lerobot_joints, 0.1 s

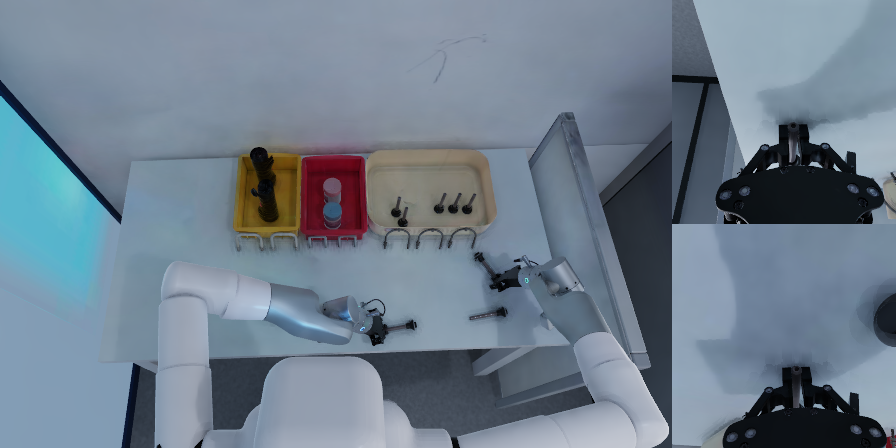R joints 59 74 -80 -77 -132 -34 -39, 450 -443 12, 30 23 -93, -59 80 0, 8. L joints -88 9 116 -98 89 -36 -10, 308 -129 12, 7 -45 -89, 99 15 0, 8. Camera 10 -15 1262, 43 1 -90, 1 -100 0
{"right_j1.pos": 59.2, "right_j2.pos": 73.5, "right_j3.pos": -80.3, "right_j4.pos": -76.7, "right_j5.pos": -132.3, "right_j6.pos": -34.4, "right_j7.pos": -38.6, "right_grip.pos": 12, "left_j1.pos": -88.0, "left_j2.pos": 8.9, "left_j3.pos": 116.5, "left_j4.pos": -97.7, "left_j5.pos": 88.9, "left_j6.pos": -36.2, "left_j7.pos": -9.9, "left_grip.pos": 11}

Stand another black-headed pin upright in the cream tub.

{"right_j1.pos": 60.2, "right_j2.pos": 74.5, "right_j3.pos": -79.9, "right_j4.pos": -78.0, "right_j5.pos": -132.7, "right_j6.pos": -35.7, "right_j7.pos": -39.5, "right_grip.pos": 0, "left_j1.pos": -89.3, "left_j2.pos": 9.4, "left_j3.pos": 115.6, "left_j4.pos": -98.9, "left_j5.pos": 87.6, "left_j6.pos": -37.3, "left_j7.pos": -10.1, "left_grip.pos": 0}
